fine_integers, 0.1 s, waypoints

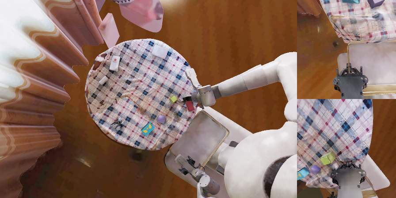R 311 -169 19, 21 3 -98, -62 -77 -16, 0. L 145 136 -23, 46 -4 -89, -10 -100 0, 3. Camera 397 72 1423, 6 -9 -99, -85 -53 -1
31111,-16914,1865,-28477,10215,-2862,0,14468,13601,-2294,30282,-1467,7368,336

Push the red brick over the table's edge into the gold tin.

28133,-14062,1865,-28942,9385,-2963,0,14430,13585,-2291,30228,-1314,7532,0
